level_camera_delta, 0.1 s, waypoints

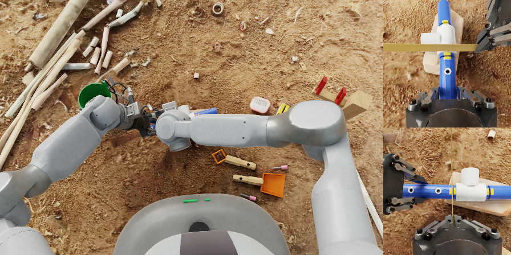R -46 1117 274, -1 98 19, 95 -5 30, 2. L -116 1161 309, 47 88 9, 25 -3 -97, 32. Camera 1255, 0 97 26, 100 0 0

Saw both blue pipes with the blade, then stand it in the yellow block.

R506514494498500498498 L499500500500500500468
